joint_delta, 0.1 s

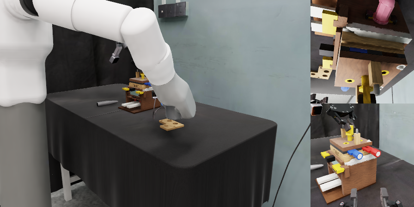R joints 65 55 -116 -74 84 -49 34, 475 -171 128, 50 87 -2, 87 -50 2, 35. L joints -102 28 116 -70 107 -30 37, 550 52 189, 18 -53 -83, 95 33 0, 9. Camera -209 -975 360, 61 75 -26, 77 -63 -1

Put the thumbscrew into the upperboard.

R500500500500500500500499 L508497503503503506495491
